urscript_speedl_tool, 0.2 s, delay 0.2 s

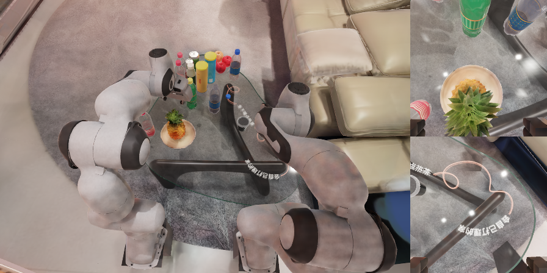R 300 867 530, 0 100 0, 74 0 -68, 78. L -148 895 731, 9 100 2, 94 -8 -32, 77. Camera 1175, 0 86 51, 100 0 0

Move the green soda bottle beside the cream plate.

speedl(in_tool([0.000, 0.000, 0.000, 0.00, 0.00, 0.00]), a=5) # right
rq_move(0) # right
speedl(in_tool([0.147, 0.008, 0.018, 0.04, -0.03, 0.00]), a=5) # left
rq_move(0) # left
